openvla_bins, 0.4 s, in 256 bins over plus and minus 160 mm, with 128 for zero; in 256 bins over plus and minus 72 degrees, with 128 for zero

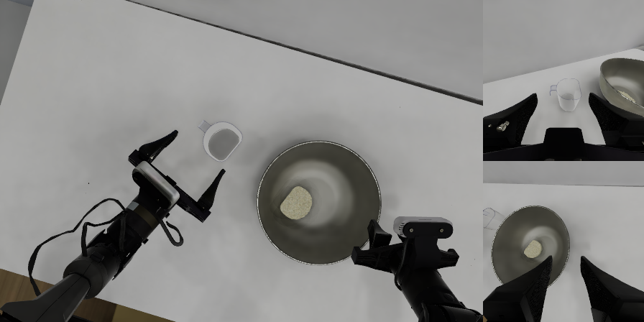R 241 110 812, -12 -48 87, 98 7 17, 44. L -78 -8 850, 59 -70 41, 77 64 -3, 100. Camera 953, 0 -4 -100

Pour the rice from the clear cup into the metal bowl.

128 128 127 128 128 128 114 128 127 127 128 128 128 255
